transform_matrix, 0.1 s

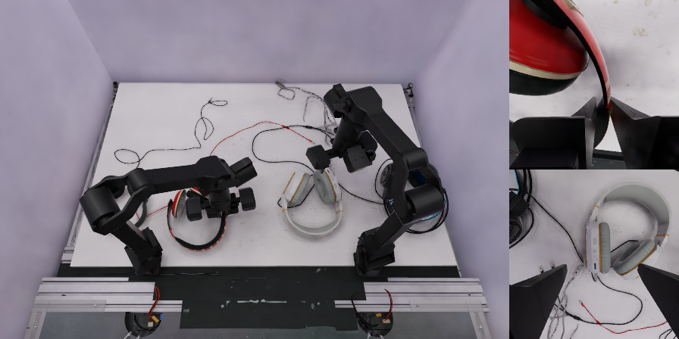R 239 -216 157, -10 2 -99, -37 93 6, 86. L 133 103 48, -2 -2 -100, 21 -98 1, 12. Camera -244 22 959, 50 -1 -86, 0 -100 1
right matrix: -0.924 -0.368 -0.100 0.239 -0.372 0.928 0.022 -0.216 0.084 0.057 -0.995 0.157; gripper: 0.086
left matrix: 0.979 0.205 -0.015 0.133 0.205 -0.979 -0.015 0.103 -0.018 0.012 -1.000 0.048; gripper: 0.012

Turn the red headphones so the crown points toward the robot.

right matrix: -0.925 -0.368 -0.100 0.239 -0.372 0.928 0.022 -0.216 0.084 0.057 -0.995 0.157
left matrix: 0.979 0.201 -0.019 0.135 0.201 -0.980 -0.010 0.104 -0.020 0.006 -1.000 0.059; gripper: 0.000
